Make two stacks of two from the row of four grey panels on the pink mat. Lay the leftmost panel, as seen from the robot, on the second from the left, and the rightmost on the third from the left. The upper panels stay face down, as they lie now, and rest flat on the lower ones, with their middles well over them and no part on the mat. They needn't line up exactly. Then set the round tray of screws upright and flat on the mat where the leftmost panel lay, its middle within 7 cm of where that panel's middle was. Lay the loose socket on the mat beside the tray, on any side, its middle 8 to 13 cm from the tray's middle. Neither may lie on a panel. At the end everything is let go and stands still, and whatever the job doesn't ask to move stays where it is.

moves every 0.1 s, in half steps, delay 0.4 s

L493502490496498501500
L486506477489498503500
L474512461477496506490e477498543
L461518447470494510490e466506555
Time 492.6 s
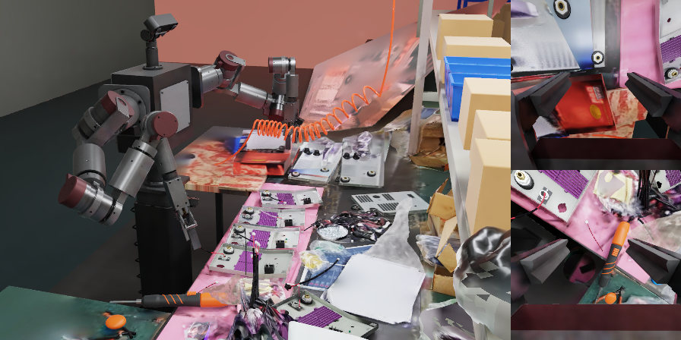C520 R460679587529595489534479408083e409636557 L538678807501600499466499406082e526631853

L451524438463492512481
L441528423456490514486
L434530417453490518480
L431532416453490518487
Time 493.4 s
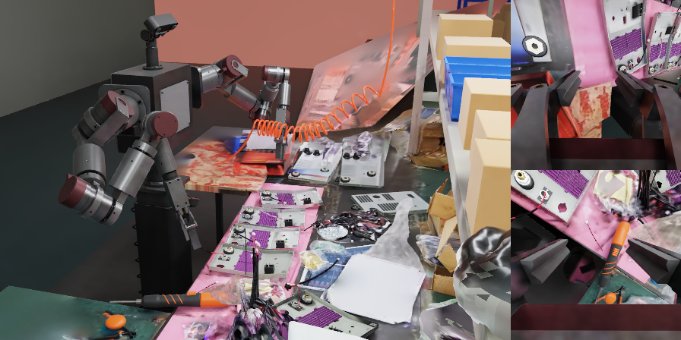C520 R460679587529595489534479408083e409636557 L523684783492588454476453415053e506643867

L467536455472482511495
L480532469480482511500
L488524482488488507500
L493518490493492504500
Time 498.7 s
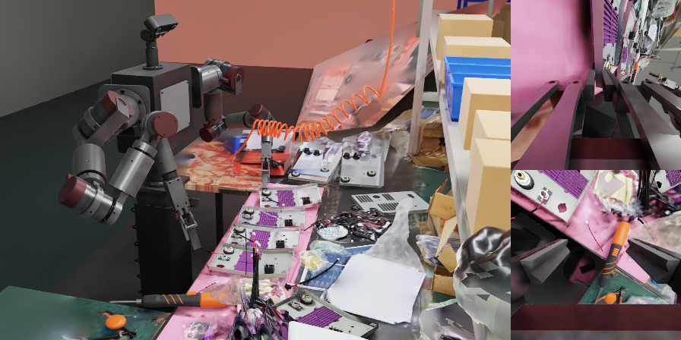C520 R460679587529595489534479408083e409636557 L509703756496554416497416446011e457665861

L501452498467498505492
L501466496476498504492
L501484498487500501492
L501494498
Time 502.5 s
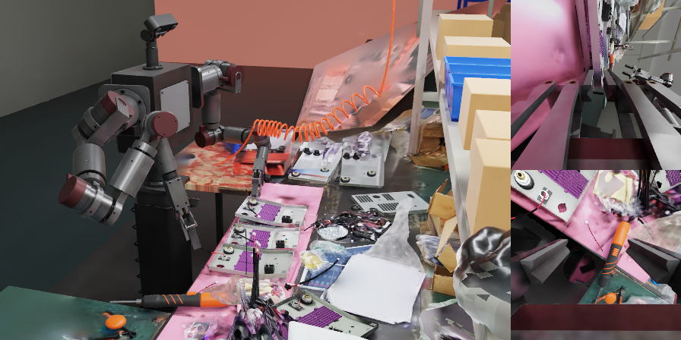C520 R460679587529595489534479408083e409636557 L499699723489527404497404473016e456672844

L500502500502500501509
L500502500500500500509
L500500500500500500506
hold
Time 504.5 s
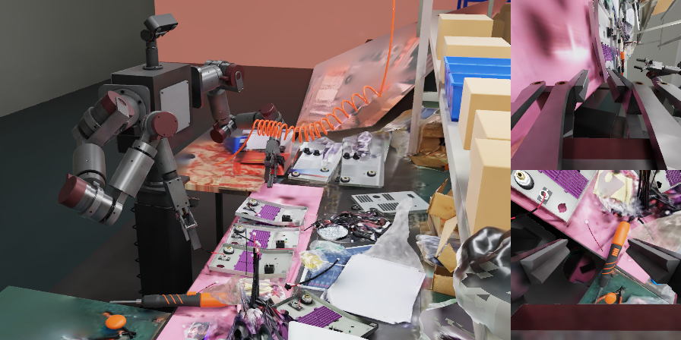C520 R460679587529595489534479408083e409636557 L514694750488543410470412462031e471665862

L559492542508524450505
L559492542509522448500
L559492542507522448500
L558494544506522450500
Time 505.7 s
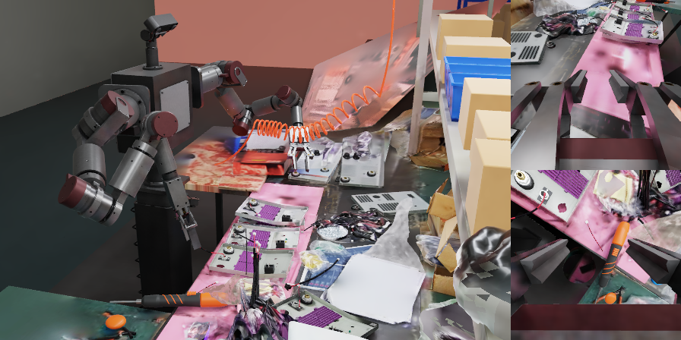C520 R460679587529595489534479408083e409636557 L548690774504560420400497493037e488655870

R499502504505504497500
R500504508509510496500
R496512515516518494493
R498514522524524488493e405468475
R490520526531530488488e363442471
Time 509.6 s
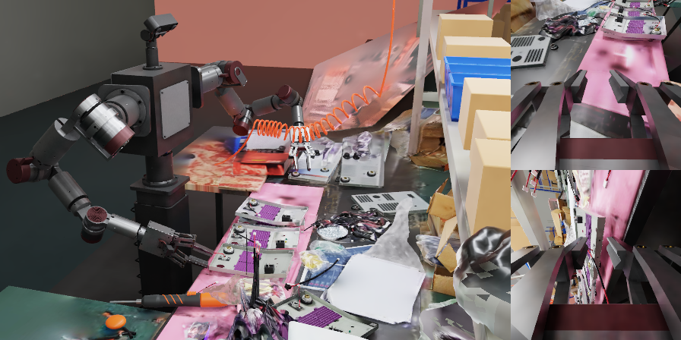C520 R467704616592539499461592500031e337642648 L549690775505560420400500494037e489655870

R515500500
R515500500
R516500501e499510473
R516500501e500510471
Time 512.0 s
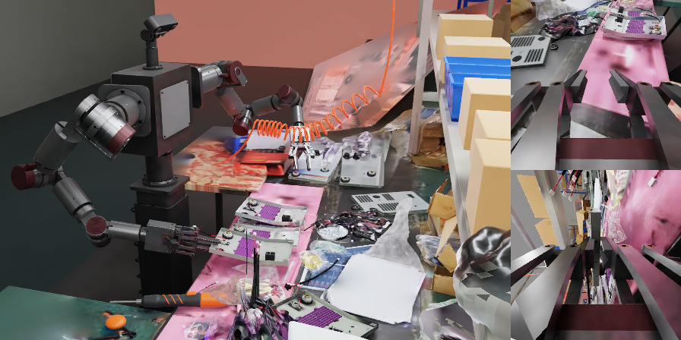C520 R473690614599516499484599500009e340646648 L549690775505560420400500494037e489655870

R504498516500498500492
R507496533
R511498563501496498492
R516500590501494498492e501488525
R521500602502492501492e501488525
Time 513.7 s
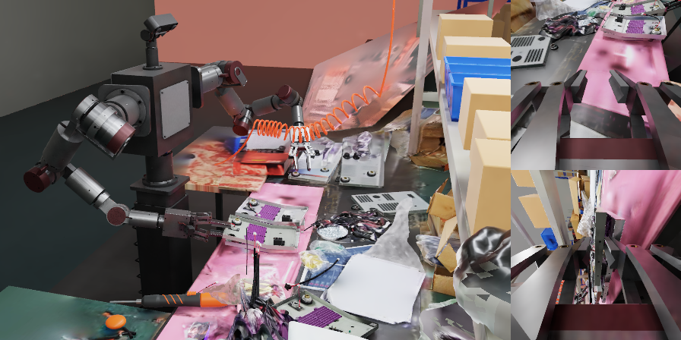C520 R479697651598517508483598499021e342644657 L549690775505560420400500494037e489655870

hold
hold
hold
R500500500500500500505
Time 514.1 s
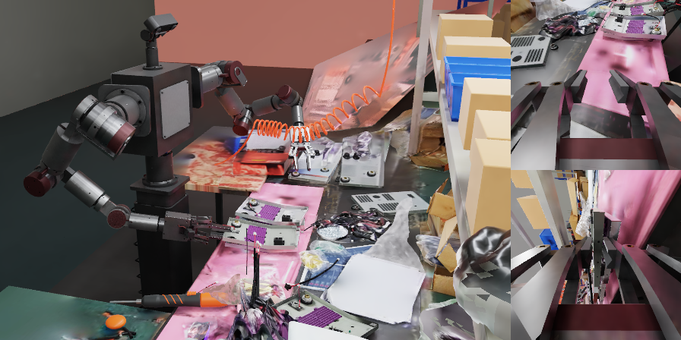C520 R480699651598517507483598500016e342646655 L549690775505560420400500494037e489655870

R500500500500500500505
hold
hold
hold
hold
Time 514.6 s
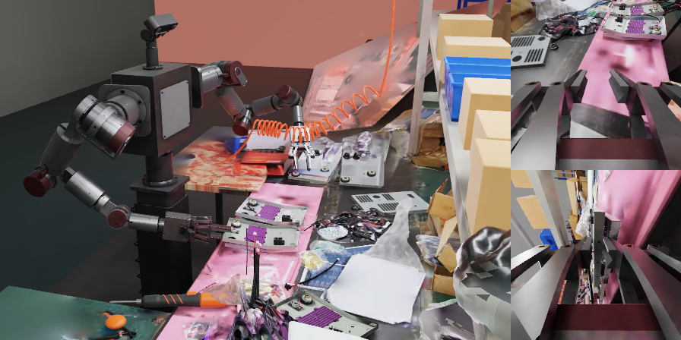C520 R480699651598518508482598499018e342646654 L549690775505560420400500494037e489655870

R492500500
R486500498
R474498497
R461500497
R468502497
R476502497
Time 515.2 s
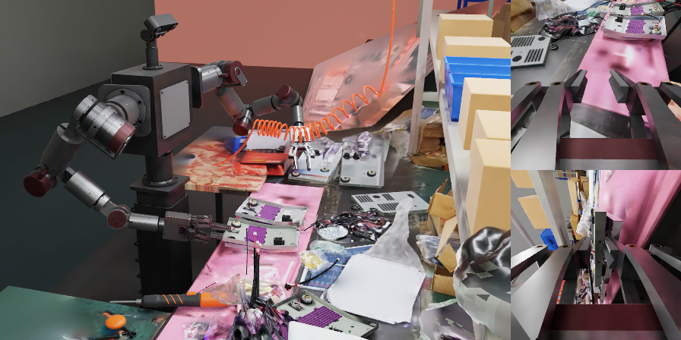C520 R479699651598517508483599500020e342646654 L549690775505560420400500494037e489655870

R488502499
R496502499
hold
hold
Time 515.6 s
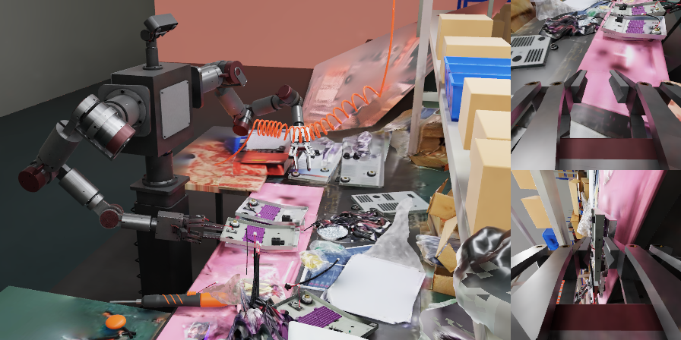C520 R473698651598516508484599500020e339642654 L549690775505560420400500494037e489655870

R498488501501494498500
R497474503500488494500
R501452511497476489506
R505434520498466485506
R522430531488458482500
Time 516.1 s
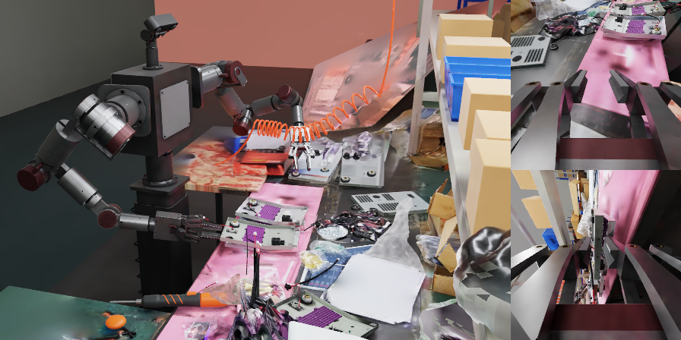C520 R472698650598516508484599500020e338642653 L549690775505560420400500494037e489655870

R538436540481456480500
R569456543468462480500e564574387
R594474544459468482500e599582389
R612486538451472484500
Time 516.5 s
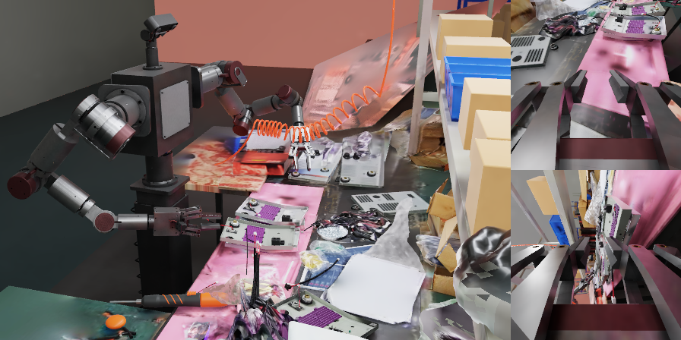C520 R473687654596508527492600497025e336646637 L549690775505560420400500494037e489655870

R624494533445476482500
R627494530442478479500e696532361
R629494531443476482500
R636494527438476478500
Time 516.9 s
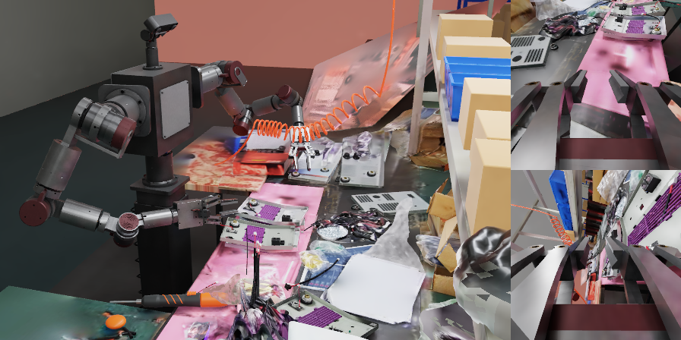C520 R488680663586507550506597475025e351660612 L549690775505560420400500494037e489655870

R636492525438478476500
R625498521448484487500
R621502514450488494500
R615514498448496500500
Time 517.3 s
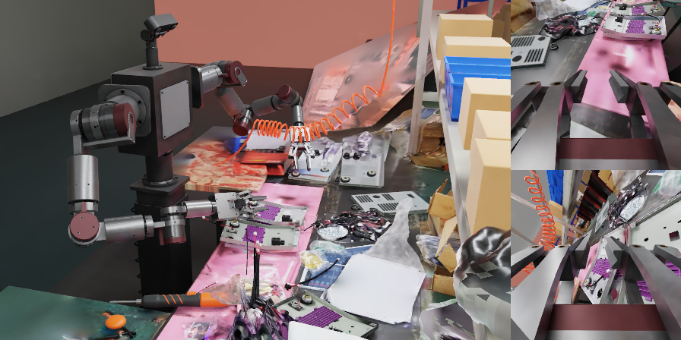C520 R513682671577521560522580444025e388668589 L549690775505560420400500494037e489655870

R609520483448504506500
R603528474447510510500
R603532469447514510500
R591534474454512510500
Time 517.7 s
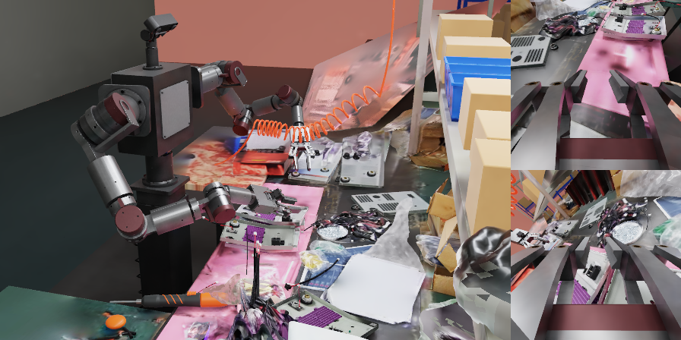C520 R539686673572541555534549420025e420665594 L549690775505560420400500494037e489655870

R579534479462510508500
R557532489474506505500e542464577
R540528499482504503500e524478567
R519526506493502502500
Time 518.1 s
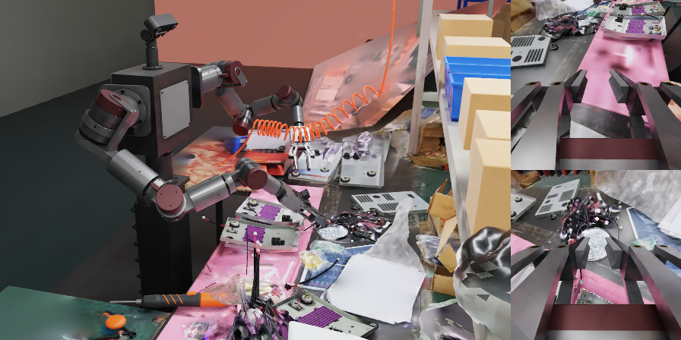C520 R560696666571565529523517404025e444655606 L549690775505560420400500494037e489655870

R510514509
R503506503
hold
hold
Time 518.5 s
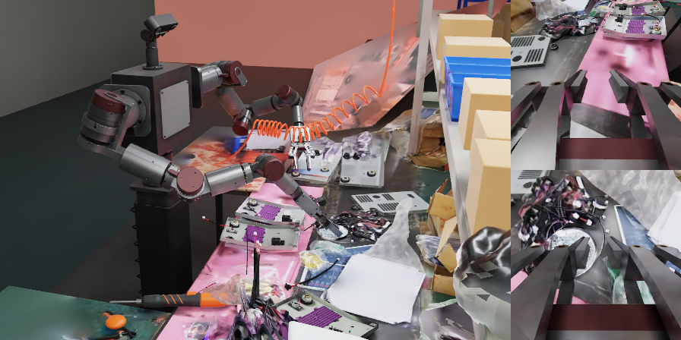C520 R570704662569572513518500402025e453647620 L549690775505560420400500494037e489655870

hold
R503506503
R505512504
R503516503
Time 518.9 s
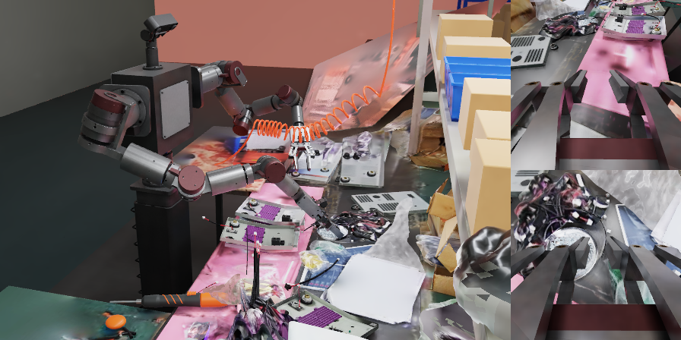C520 R571705662569572512518500402025e454647621 L549690775505560420400500494037e489655870

R501518502
R499516502
R499512502e491510516
R499506502502500501475e491508516
R497504503502500501475
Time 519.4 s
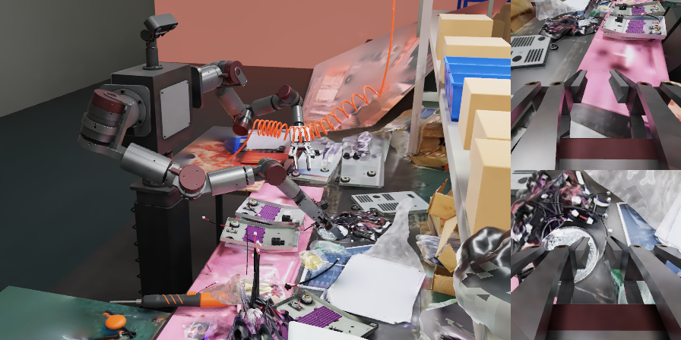C520 R572707663569571513518500402025e454647622 L549690775505560420400500494037e489655870

R499500502500500500487
hold
hold
hold
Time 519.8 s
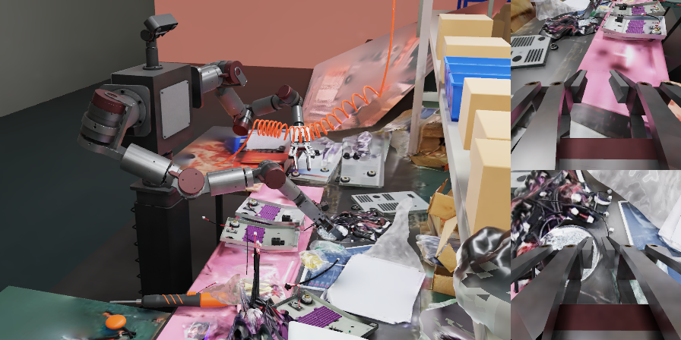C520 R573708663569571513518500402013e453648625 L549690775505560420400500494037e489655870

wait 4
R500496500
R500492500
R500478500
R499464502
R494450513500498500497
R490438522500494500497e501496513
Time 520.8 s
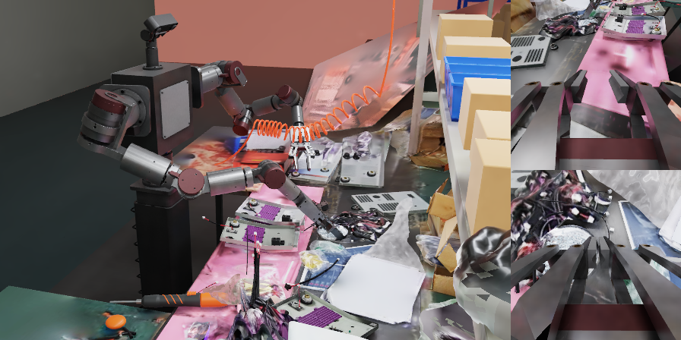C520 R572708664569571513518501402004e453648625 L549690775505560420400500494037e489655870

R482440541501488498497e497500518
R473448559502484499498
R463464577500478500498
R462474589500474500498
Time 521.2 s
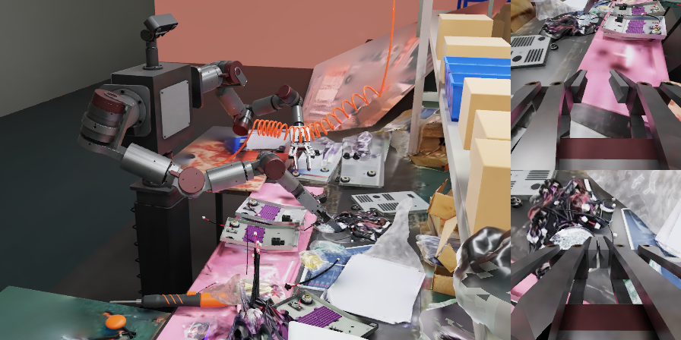C520 R571700666568572514520500402003e453647625 L549690775505560420400500494037e489655870

R457486598500472500498
R455492599502472501498e490506537
R452498603502472501498e488504540
R451502605502472501498
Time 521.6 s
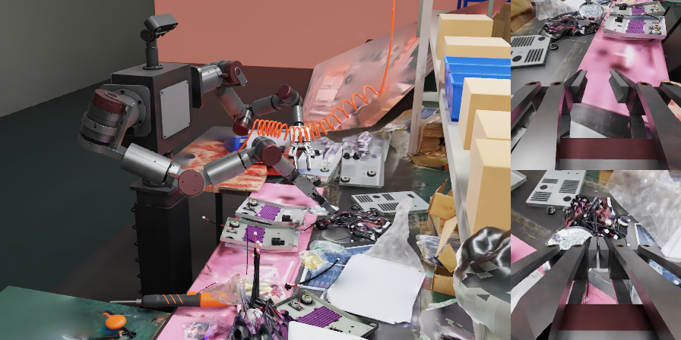C520 R565690679566571524533500406003e453647628 L549690775505560420400500494037e489655870

R453502605500472500498
R454502603500472500498
R455508597502472501498
R457516592502474501498
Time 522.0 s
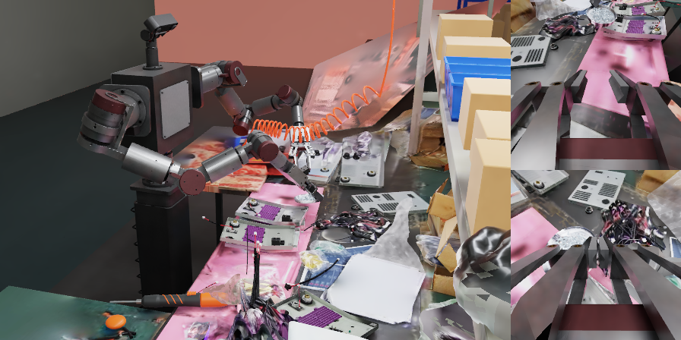C520 R557688698561570536551499414003e452647634 L549690775505560420400500494037e489655870

R463530577500478500498
R471540565499482502498
R478546548501488502498
R484546533502492501498
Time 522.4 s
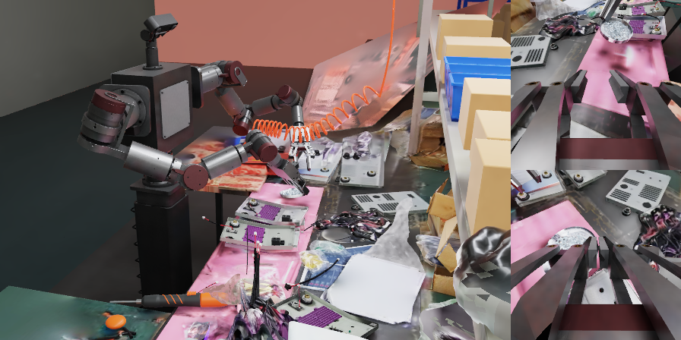C520 R546691721550571549570500429003e451646641 L549690775505560420400500494037e489655870

R491544518
R496540507
R499526504
R498516501
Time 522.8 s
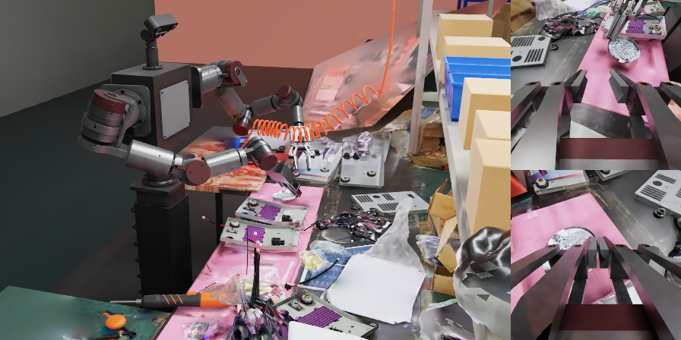C520 R541699733544571555578500438003e450645647 L549690775505560420400500494037e489655870

R498510501
R498508499
R500504500
hold
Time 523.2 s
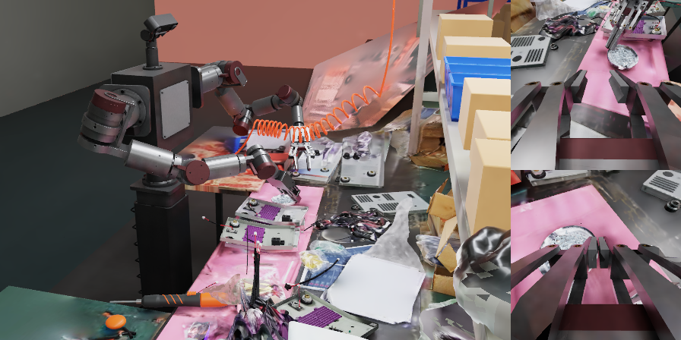C520 R540705735544570556579500438003e449645648 L549690775505560420400500494037e489655870

hold
hold
hold
R498500499500498500519
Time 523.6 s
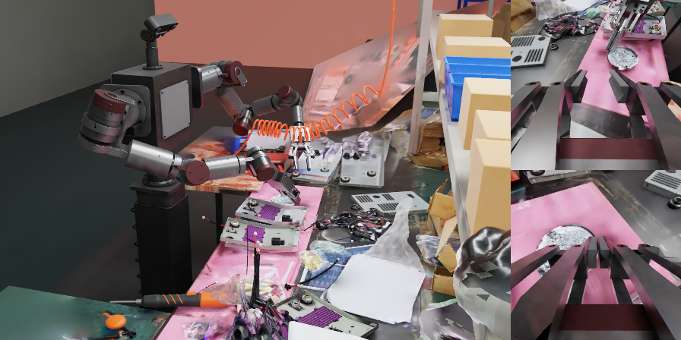C520 R540706735544570556578500438003e449645648 L549690775505560420400500494037e489655870

R498500499500498500519
R500500500500502500514
hold
hold
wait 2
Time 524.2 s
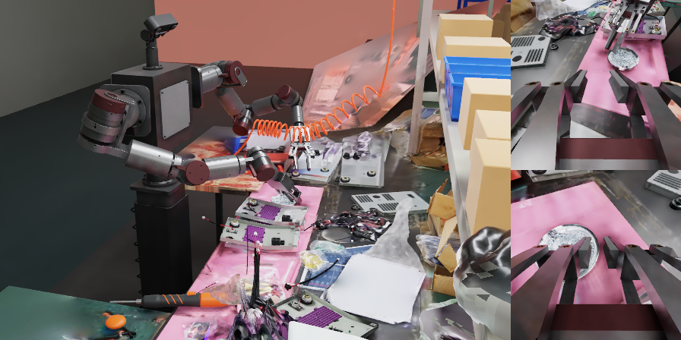C520 R540707735543571556579500439020e449645649 L549690775505560420400500494037e489655870

R500492500
R500482500
R496456491
R490434483
R478424462
R465416446
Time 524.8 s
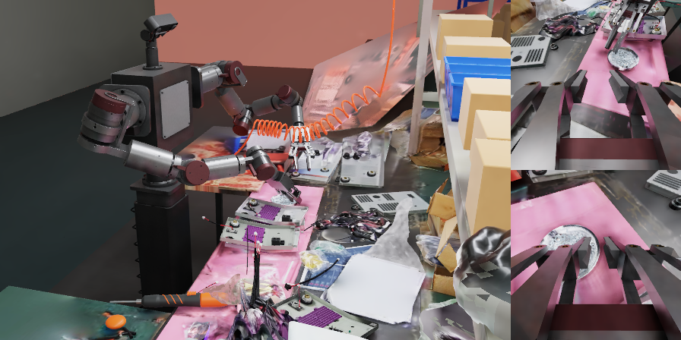C520 R539706736543571556579500439020e449646648 L549690775505560420400500494037e489655870

R455432431
R449446425
R461466439
R474480459
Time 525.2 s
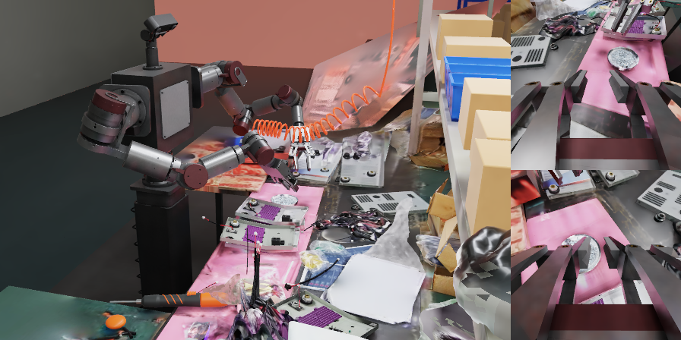C520 R535691731543570557580500439020e449648643 L549690775505560420400500494037e489655870

R487492480
R498500493
hold
hold
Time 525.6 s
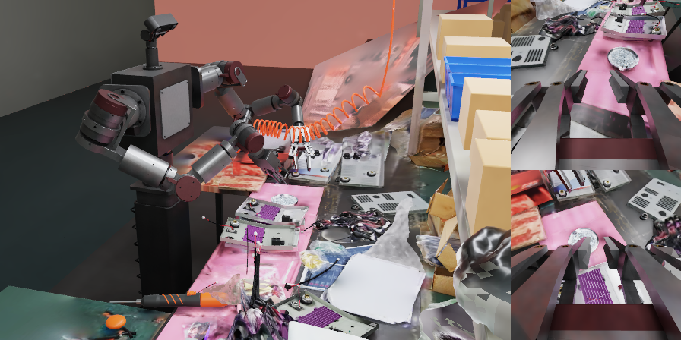C520 R526680719543571556580499440020e447652634 L549690775505560420400500494037e489655870

hold
L512502489502500501500
L523504479504498501500
L548504457506496500500
L565506440511494499500
L583504422513492498500
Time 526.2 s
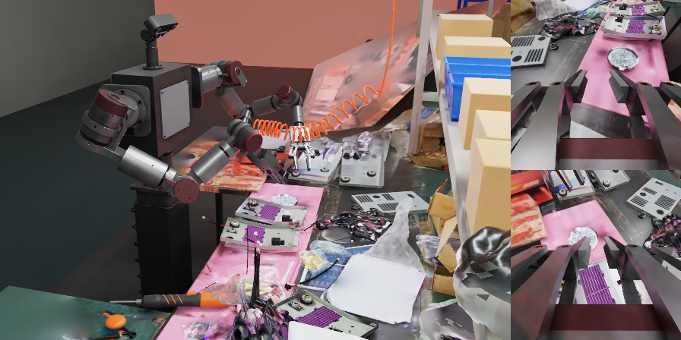C520 R525679717543571556580499439020e447653633 L549690775505560420400500494037e490655869

L596504411513492498500
L600502406513494498500
L598502405513492499500
L584506412511494499500
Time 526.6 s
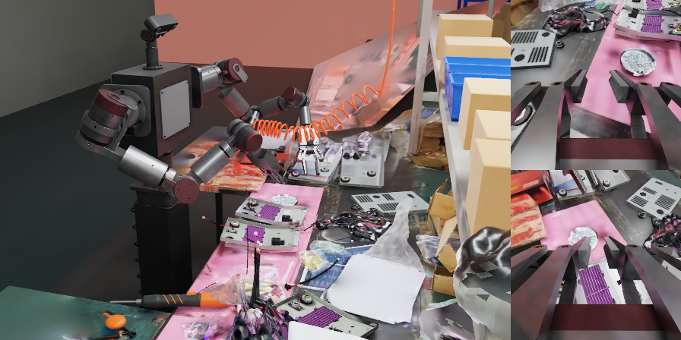C520 R525679717543571556580499439020e447653633 L560693766507567426401499489037e501654861

L569512418509496498500
L548520435504496499500
L529522448
L514520467
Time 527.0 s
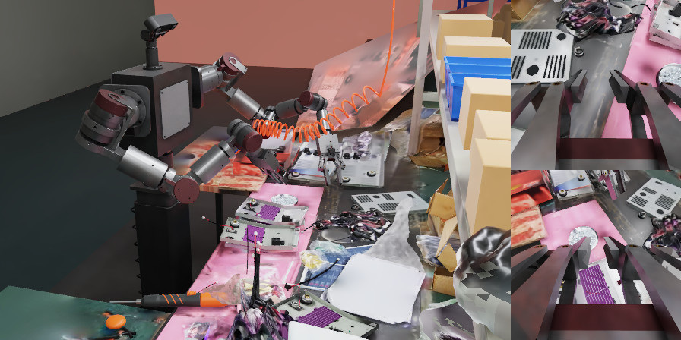C520 R525679717543571556580499439020e447653633 L580697749511574434402499482037e518650841

L504516480
L500508492
hold
hold
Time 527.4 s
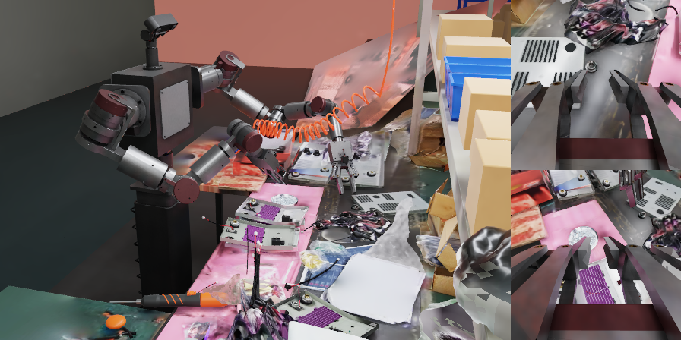C520 R525679717543571556579499439020e447653633 L589701737513576437402500480037e524646826

hold
L502508494502500501500
L502514486
L503522476
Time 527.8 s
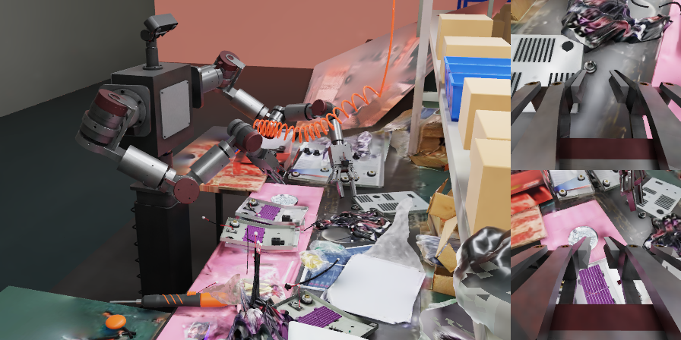C520 R525679717543571556579499439020e447653633 L589703735513576436402500480037e524646824

L506528471
L507518469
L509508469
L508500471
L504498472
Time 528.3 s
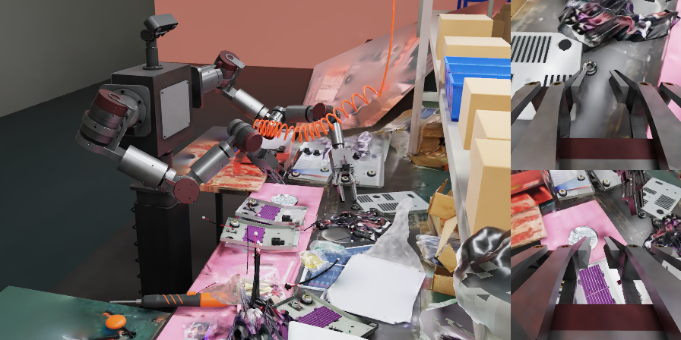C520 R525679717543571556579499439020e447653633 L590707732513577437402500480037e524645821

L504498472
L506500473
L504500478
L501498484
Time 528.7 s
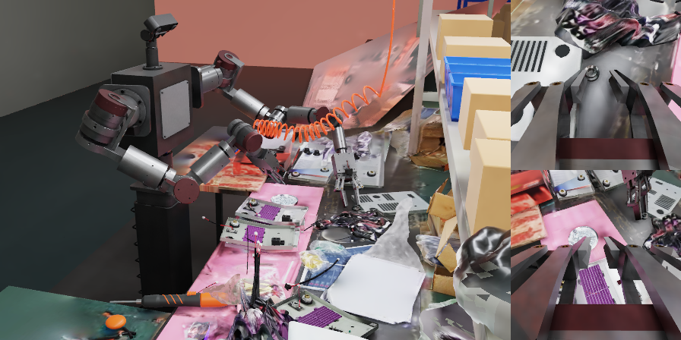C520 R525679717543571556579499439020e447653633 L592709727513577437402500479037e525643815

L500498492
hold
hold
hold
